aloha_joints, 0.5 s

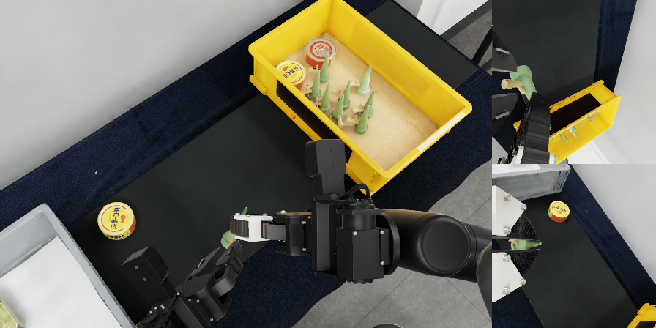R joints -4 -13 41 -121 -77 14 -79, 445 20 215, 60 13 -79, -38 -82 -43, 13. L joints -6 38 -24 -104 66 44 -5, 424 68 202, 42 -71 -56, -40 -70 59, 27. Camera 172 233 1117, 35 -29 -89, -64 -77 0
[-0.099, 0.667, -0.427, -1.810, 1.159, 0.770, -0.089, 0.32, -0.071, -0.230, 0.723, -2.118, -1.352, 0.238, -1.375, 0.16]

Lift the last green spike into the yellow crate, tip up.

[0.184, 0.568, -0.406, -1.782, 0.940, 0.258, -0.206, 0.32, -0.071, -0.230, 0.723, -2.118, -1.352, 0.238, -1.375, 0.00]
